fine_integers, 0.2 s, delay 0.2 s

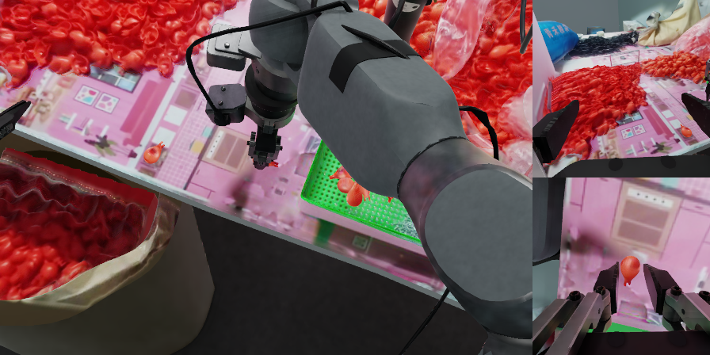R 512 31 18, -10 5 -99, 95 29 -8, 28. L 420 320 179, 93 -27 -26, -27 -96 3, 100. Camera 155 -135 959, 33 15 -93, 41 -91 0
51241,3055,1813,-18132,-24310,230,2837,41955,31989,17885,23415,-2984,17797,10040

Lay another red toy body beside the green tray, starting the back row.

51258,3039,1639,-18165,-24273,234,1151,41955,31989,17884,23415,-2984,17797,10040
